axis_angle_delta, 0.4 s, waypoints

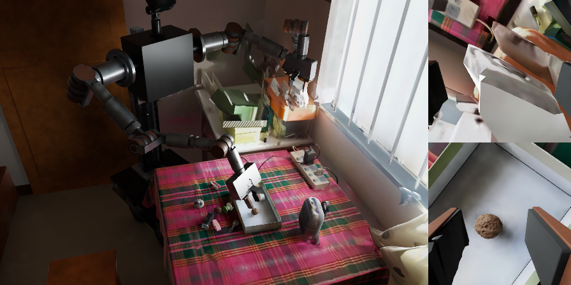R 699 -99 78, 44 13 -89, 14 -99 -8, 40. L 478 427 344, 0 2 -100, -100 -3 0, 72. Camera 1400 -949 1117, -61 55 -56, 67 74 0

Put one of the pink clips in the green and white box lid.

right position: -0.1 -0.2 0.1; rotation: -0.40 0.07 -0.92 0.7; gripper: 3.4
left position: 0.0 0.0 0.0
